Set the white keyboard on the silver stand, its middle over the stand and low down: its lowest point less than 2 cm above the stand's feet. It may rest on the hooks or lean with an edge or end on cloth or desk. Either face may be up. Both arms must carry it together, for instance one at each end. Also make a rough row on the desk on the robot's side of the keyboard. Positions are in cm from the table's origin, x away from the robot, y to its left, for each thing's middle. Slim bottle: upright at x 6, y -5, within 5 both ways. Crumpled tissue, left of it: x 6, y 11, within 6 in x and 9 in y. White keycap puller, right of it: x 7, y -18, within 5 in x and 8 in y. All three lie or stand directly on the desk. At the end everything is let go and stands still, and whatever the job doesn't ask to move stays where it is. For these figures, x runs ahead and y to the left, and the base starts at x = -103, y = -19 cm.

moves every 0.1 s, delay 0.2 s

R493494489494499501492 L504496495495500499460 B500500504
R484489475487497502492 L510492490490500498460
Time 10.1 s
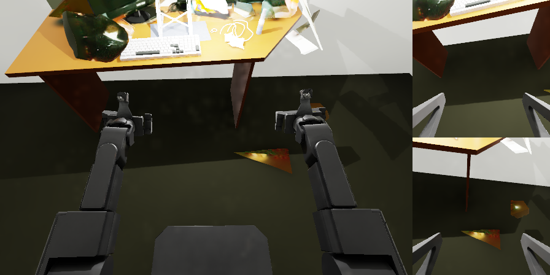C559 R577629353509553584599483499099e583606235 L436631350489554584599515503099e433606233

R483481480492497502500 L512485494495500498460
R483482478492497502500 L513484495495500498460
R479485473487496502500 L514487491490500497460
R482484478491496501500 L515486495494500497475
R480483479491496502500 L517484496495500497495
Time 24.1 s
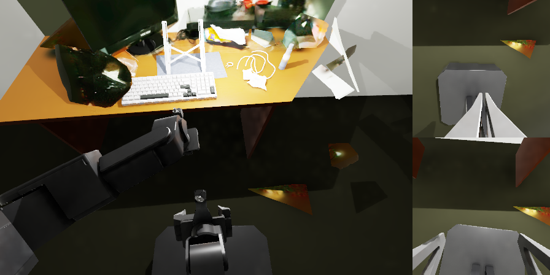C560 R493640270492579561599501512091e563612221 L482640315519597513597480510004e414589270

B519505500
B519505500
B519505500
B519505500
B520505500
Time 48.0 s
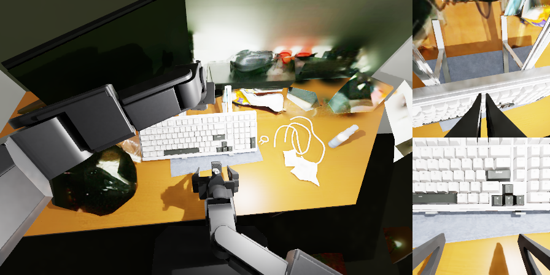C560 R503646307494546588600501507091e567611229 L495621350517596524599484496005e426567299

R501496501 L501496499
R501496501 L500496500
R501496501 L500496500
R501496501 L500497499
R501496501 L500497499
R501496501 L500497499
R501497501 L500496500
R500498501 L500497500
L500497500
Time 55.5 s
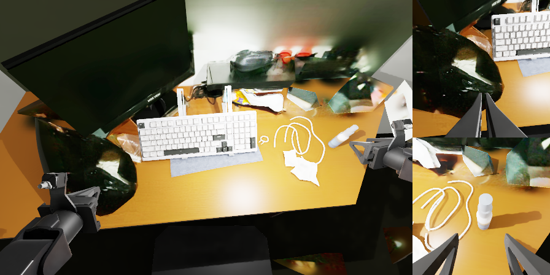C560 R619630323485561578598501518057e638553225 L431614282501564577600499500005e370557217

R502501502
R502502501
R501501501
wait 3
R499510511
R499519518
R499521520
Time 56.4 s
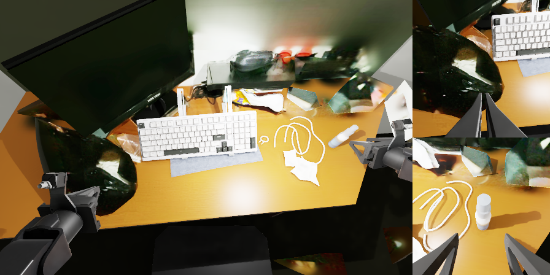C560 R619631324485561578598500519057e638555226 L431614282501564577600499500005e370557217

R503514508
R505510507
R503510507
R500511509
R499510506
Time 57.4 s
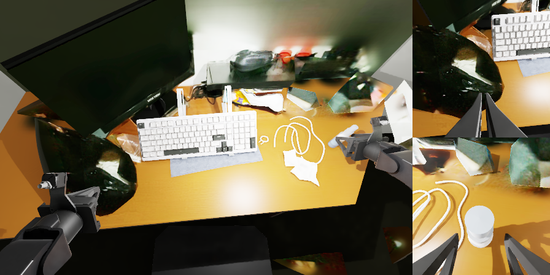C560 R618642334486561578598501518057e632566234 L431614282501564577600499500005e370557217

R500505504
R501503503
hold
hold
hold
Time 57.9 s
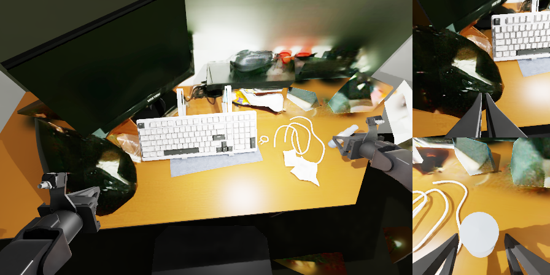C560 R618644335486561578598501517057e631568236 L431614282501564577600499500005e370557217

hold
R500499500499500500494
R500499500499500500494
R500498500500500500488
R500498500500500500488
R499499499500500500488
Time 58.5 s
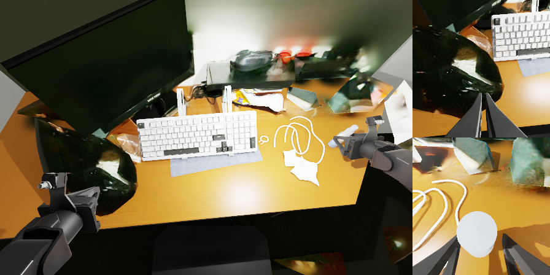C560 R618644335486561578598501517047e630568236 L431614282501564577600499500005e370557217

R499499500500499500488
R499499499500499500488
R501498500500500500488
R502499499500500500488
R502499499500501500494
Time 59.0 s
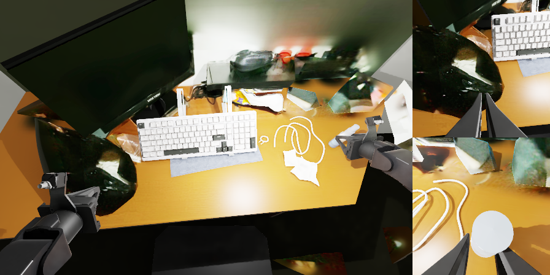C560 R618644335485561578598501518029e630568236 L431614282501564577600499500005e370557217

R502499500500501500494
R501498499500500500494
R500498499500500500504
hold
hold
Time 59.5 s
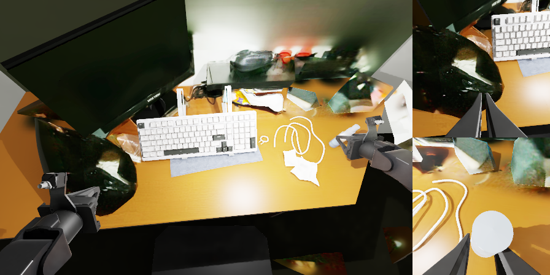C560 R618644335485561578598501518029e631568236 L431614282501564577600499500005e370557217

hold
hold
hold
R501498500
R501498501
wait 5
R498487499
R497476498
R481475494
R473481491
R461488488
R459492487501497502500
R459493488
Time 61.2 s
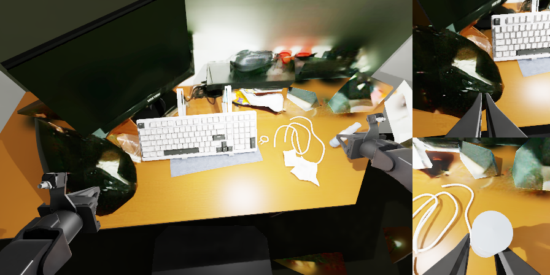C560 R611638332487562577599500516029e632566232 L431614282501564577600499500005e370557217

R457496487
R467497490
R467498490
R468498488e491514490
R454500483e487519488
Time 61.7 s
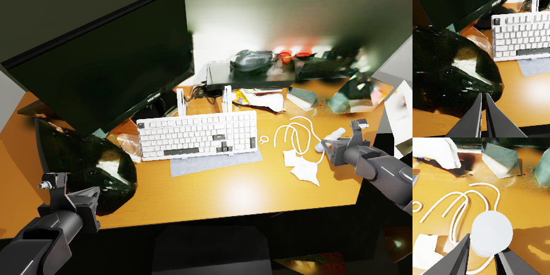C560 R598636327488561578599499516029e630569228 L431614282501564577600499500005e370557217

R465499488500499504500
R470495492
R470496489
R458498484
R463502485499498503500
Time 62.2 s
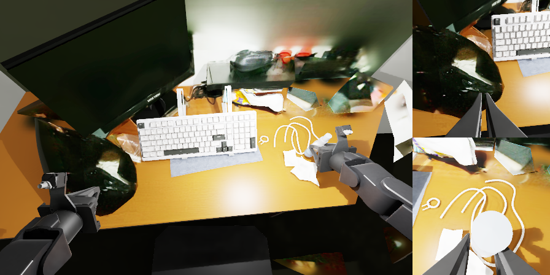C560 R586636322489561579599498515029e626575224 L431614282501564577600499500005e370557217

R467500487500498502500
R468497488
R457498483500499503500
R464500486499498504500
R469499487499498503500
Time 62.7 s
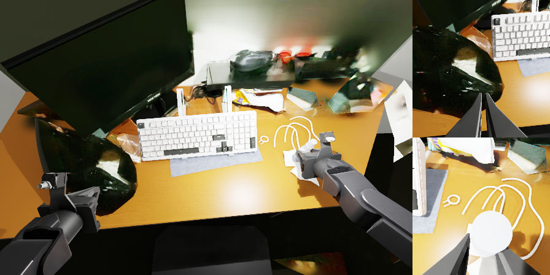C560 R570637316488561578599498516029e621581223 L431614282501564577600499500005e370557217

R469497488
R459497484
R464499486500498504500e481516491
R469498487e482514491
R472498487
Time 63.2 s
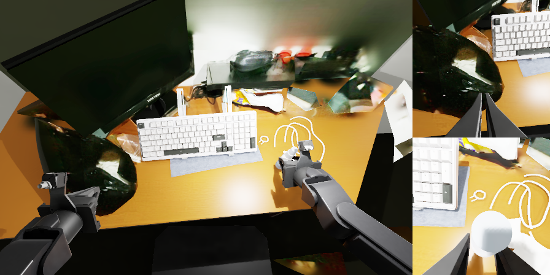C560 R555638310485561577598501519029e613589221 L431614282501564577600499500005e370557217

R460497486
R468498487
R470499486
R470497486
R458498483
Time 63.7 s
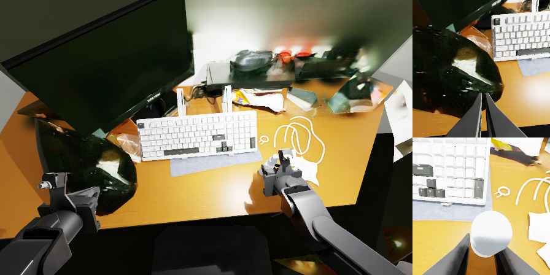C560 R545638306487561578599499517029e604596218 L431614282501564577600499500005e370557217

R467498487499499503500
R471498488
R471497487
R459500482
R469502485499499503500
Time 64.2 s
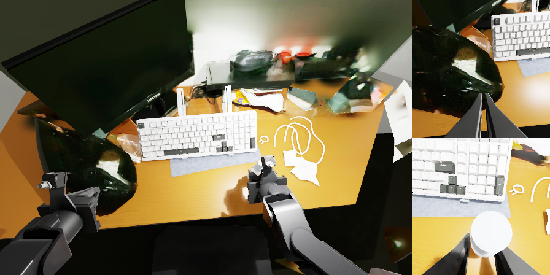C560 R532637301488561579599498517029e595601217 L431614282501564577600499500005e370557217

R474504486
R474504486
R465505483
R471503486e475506489
R482507489e482503490
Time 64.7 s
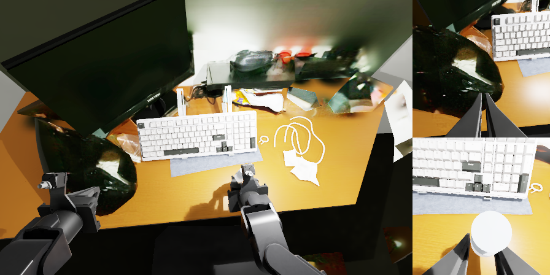C560 R516637295486560579599501517029e585605215 L431614282501564577600499500005e370557217

R487510490
R486510493
R486508493
R489506493
R493507494
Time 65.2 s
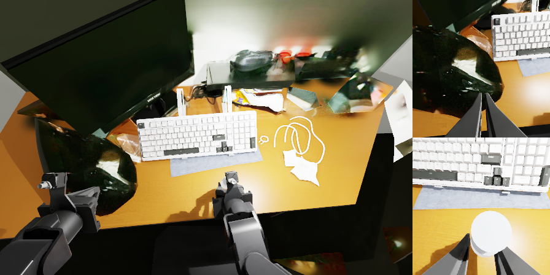C560 R510640292486560578599501517029e578607212 L431614282501564577600499500005e370557217

R496507496
R497509496
R497509497
R497510497
R497508497
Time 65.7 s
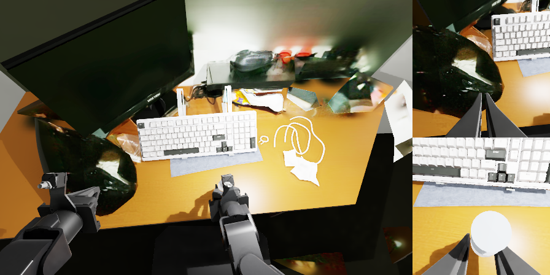C560 R509642291486560579598500518029e576608212 L431614282501564577600499500005e370557217

R497505497
R497502497
R498501498
R498502498
R498501498
R498502497
R498501498
R498501498
R498501498
R498501498
R498501498
R498501498
R499501498
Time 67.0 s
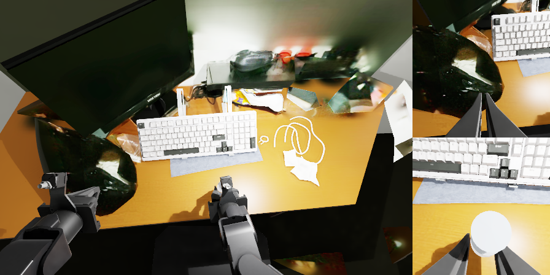C560 R508644291485560578598501518029e576608212 L431614282501564577600499500005e370557217

R500501498
hold
R500501498
R500501498
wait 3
R500501499499500499540
R501501499499500499540
R500498501501500500540
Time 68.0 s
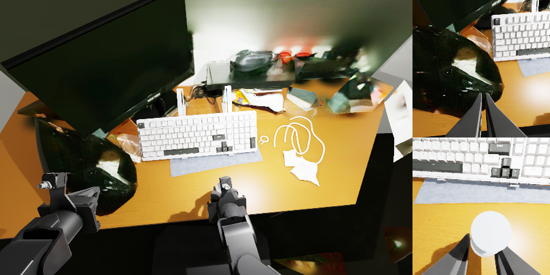C560 R507645290485561577598501518041e575608211 L431614282501564577600499500005e370557217

R500496503501500500539
R500496503501500500526
R500496503501500500511
R500496503
R500495503
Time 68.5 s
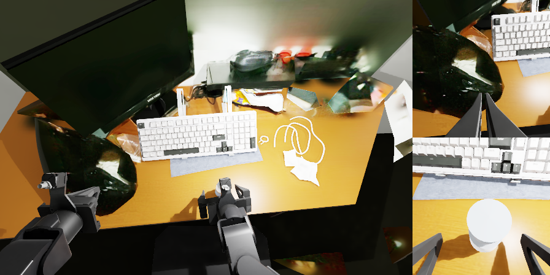C560 R508646290486562577598501518099e575608210 L431614282501564577600499500005e370557217

R500495503
R501489497
R502483491
R506471481
R508462475502499502500
R521466483499494500500
R530471496496491497500
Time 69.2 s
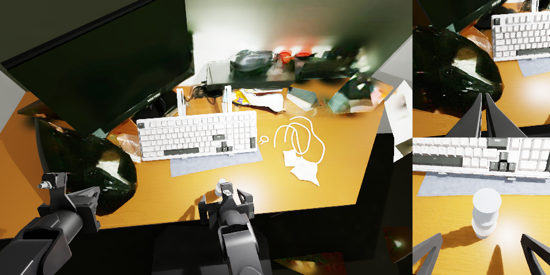C560 R509639282487564576599501517099e579606207 L431614282501564577600499500005e370557217

R535472507498492496500
R533472515499491497500
R535475517497490497500
R536477520499492496500
R535479521500494497500
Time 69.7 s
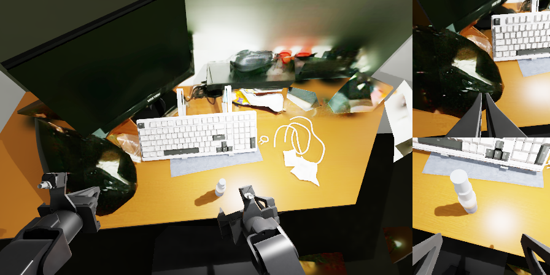C560 R523634277479576561594499534099e597598209 L431614282501564577600499500005e370557217

R534483520498493497500e537475519
R541483522499492495500
R528483520502496497500
R525485519501495497500
R525488518498493498500
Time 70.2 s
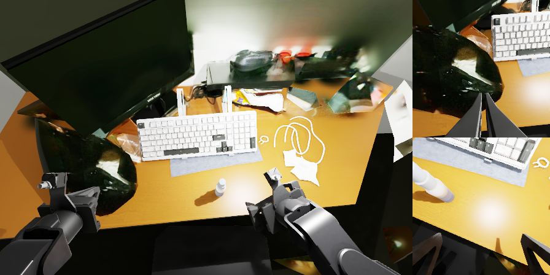C560 R540631283478582552589496545099e615587218 L431614282501564577600499500005e370557217

R542486526500493494500
R531487521502496495500
R526490519501495496500
R527494518497493497500
R545492528498493492500
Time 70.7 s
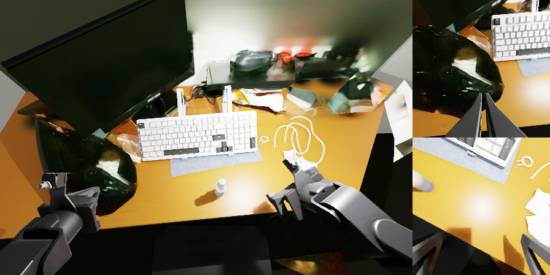C560 R548630286471587541583501556099e627574225 L431614282501564577600499500005e370557217

R534492524501497494500
R528493522500496495500
R528495520496492496500
R542493530497493493500
R547495532496494492500
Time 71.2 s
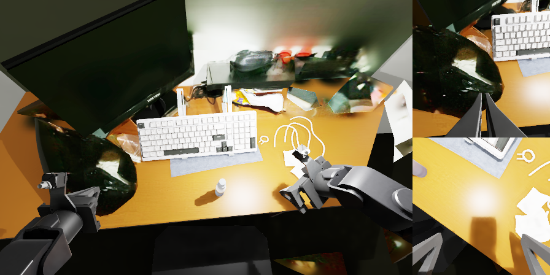C560 R560630292471591530574502567099e633564232 L431614282501564577600499500005e370557217

R540496531497494493500
R535496529498496494500
R527496521498498495500
R519502515500499496500
R511508510500498498500
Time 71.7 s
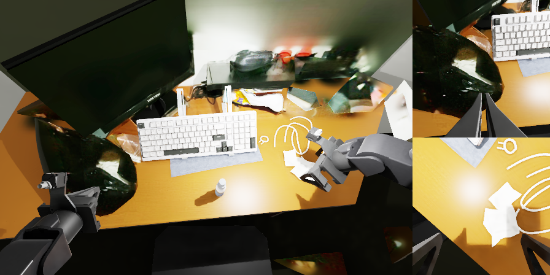C560 R576630303477595519567501574099e636557239 L431614282501564577600499500005e370557217

R508510507
R507506510500499498500
R502504508
R502503509501499499500
R503503507
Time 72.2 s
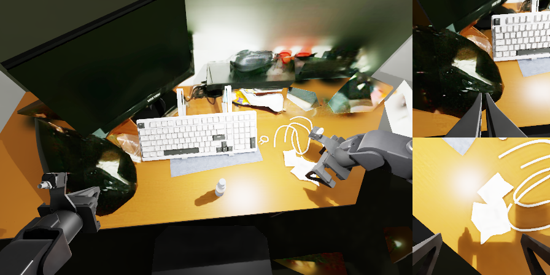C560 R580635305478596516566502575099e635557241 L431614282501564577600499500005e370557217

R502502508501498499500
R501502508
R501500509
R500498506
R500495506
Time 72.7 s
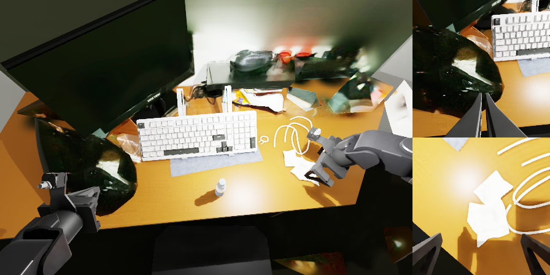C560 R581638306479597515565503576099e635559242 L431614282501564577600499500005e370557217

R499495506
R499495506
R499495506
R499495506
R499495505
R499496504
R499497501
R499497501
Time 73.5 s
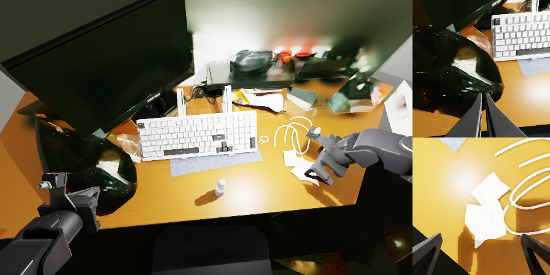C560 R582638307479596516565502576099e634559243 L431614282501564577600499500005e370557217

R499497501
R499497501
R499497501
R499498501
R500498501
R500498501
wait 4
R499513502504501496500
R499525503506502494500
R491529497503502498500
R497523492
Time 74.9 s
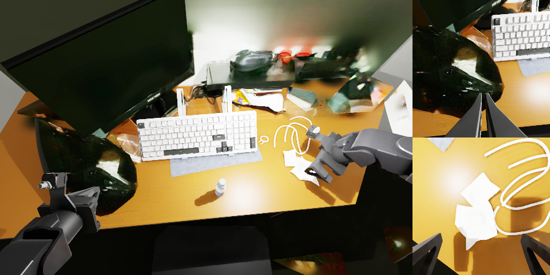C560 R582640311484596524565492575099e633561243 L431614282501564577600499500005e370557217

R502518492
R504517497500501499500
R502519496
R500518493
R501513493
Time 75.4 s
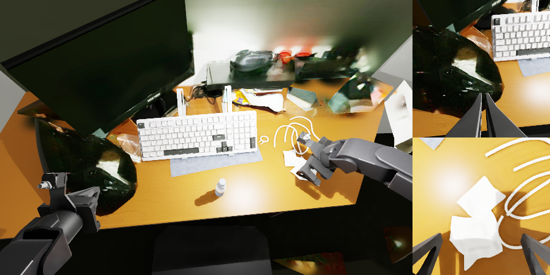C560 R581648311486595527566489575099e631566244 L431614282501564577600499500005e370557217

R502512493
R501512494
R501513494
R500513494
R501512494
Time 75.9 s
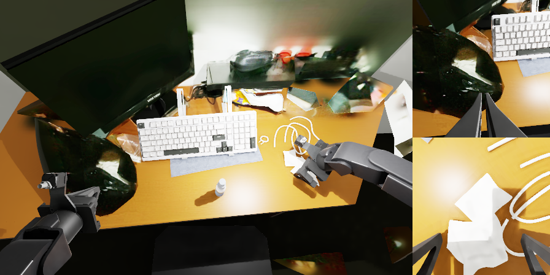C560 R581652311486595526566489575099e629568244 L431614282501564577600499500005e370557217

R501508494
R501506494
R501504495
R501505494
R501504495
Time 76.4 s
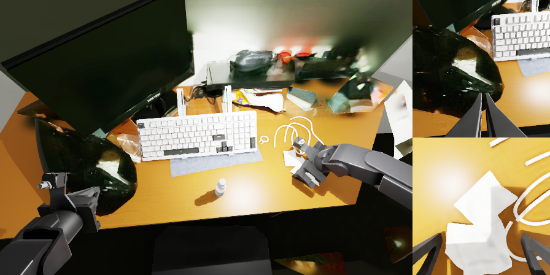C560 R581654311486595526566489574099e628569245 L431614282501564577600499500005e370557217

R501505494
R501504495
R501505494
R501505494
R501504495
R501504494
R501504494
R501504495
R501504495
R501504495
R501504495
R501504494
R500504495
R500502497
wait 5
R500501499500501499492
R500501499500500499492
R498501499500500500484
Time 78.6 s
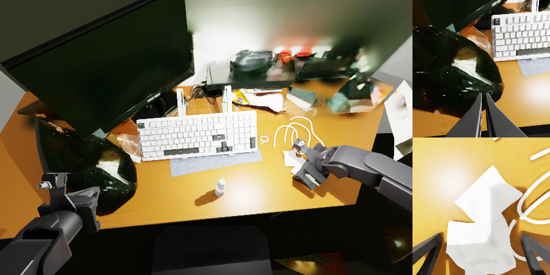C560 R581655310487596526566489574096e628569244 L431614282501564577600499500005e370557217

R499501500500500500484
R499501499500500500484
R500501499500500500484
R499501499500500500484
R500501499499500500484
